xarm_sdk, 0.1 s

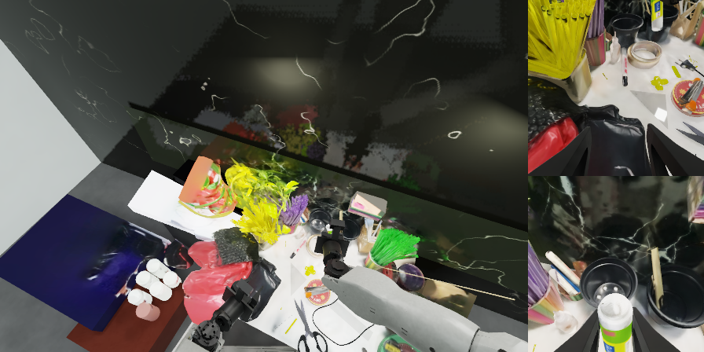R 527 -170 177, 85 -13 -51, -16 -99 -1, 24. L 342 90 183, 70 -56 -44, -63 -78 -1, 43. Base. Camera 160 60 1056, 57 0 -82, 1 -100 0
right.set_servo_cartesian([526.5, -170.3, 176.9, -178.7, -59.6, -10.1])
right.set_gripper_position(230)
left.set_servo_cartesian([341.8, 89.6, 182.6, -178.7, -63.9, -40.2])
left.set_gripper_position(410)
base.move(0.0, 0.0, 0.0)

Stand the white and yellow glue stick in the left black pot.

right.set_servo_cartesian([561.8, -180.2, 185.0, -177.4, -63.9, -12.4])
right.set_gripper_position(0)
left.set_gripper_position(420)
base.move(-0.1, 0.1, 0.0)
